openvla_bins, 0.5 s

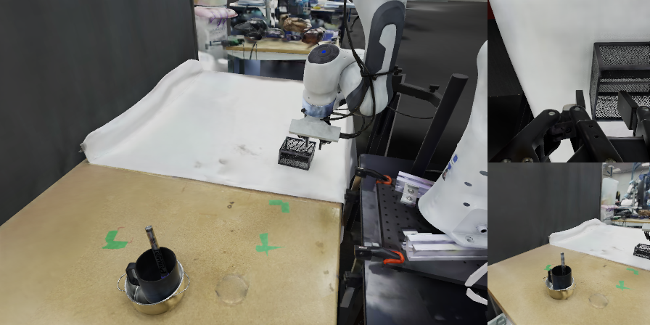R 230 -59 958, 13 57 81, -93 -23 30, 39. Camera 622, 0 -81 -59

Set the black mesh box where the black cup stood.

129 142 143 128 128 128 115
